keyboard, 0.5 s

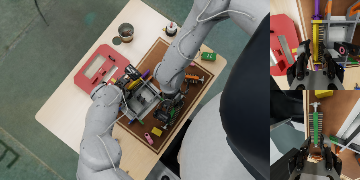R 173 1042 104, 19 89 -41, -80 39 46, 30. L -29 1055 196, 33 88 34, 72 0 -69, 30. Camera 1109, 0 98 17, 100 0 0

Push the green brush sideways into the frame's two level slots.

L> d2 f8 s1 x1
